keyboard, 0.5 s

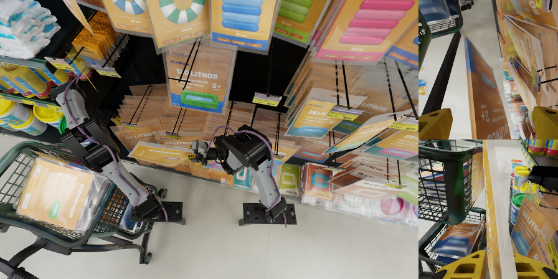R -106 853 324, -99 15 6, 5 -7 100, 11. L -422 769 402, 25 97 -4, 40 -7 91, 66. Camera 1736, -1 91 42, 100 1 0

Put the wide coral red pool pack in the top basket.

R> x11 L> d11 w4 i1 q1 l2
